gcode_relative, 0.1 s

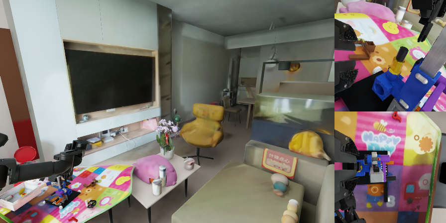R 413 -39 208, -31 7 -95, -7 99 9, 12. L 475 33 95, 45 -75 -49, -60 15 -79, 17. Camera -243 -1218 1021, 89 39 -24, 41 -91 0

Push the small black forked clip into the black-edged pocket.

T1 G91 G1 X-1.8 Y1.2 Z-2.5 A-0.1 B-0.2 C0.6 S0.0
T2 G91 G1 X1.1 Y-1.9 Z-1.5 A0.2 B0.0 C-0.5 S17.7
